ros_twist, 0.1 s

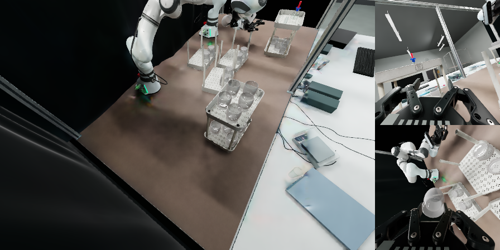R 372 55 387, -69 50 -53, 39 -38 -84, 60. L 520 507 194, 89 -38 26, -29 -90 -33, 81. Camera 854 -1148 861, -37 44 -82, 83 56 -7

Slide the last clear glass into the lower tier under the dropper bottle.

right_twist: {linear: {x: -0.034, y: 0.191, z: -0.015}, angular: {x: 0.51, y: 0.62, z: -0.06}}
right_gripper: {position: 0.020}
left_twist: {linear: {x: -0.125, y: -0.179, z: 0.159}, angular: {x: 0.42, y: -0.96, z: -0.82}}
left_gripper: {position: 0.081}
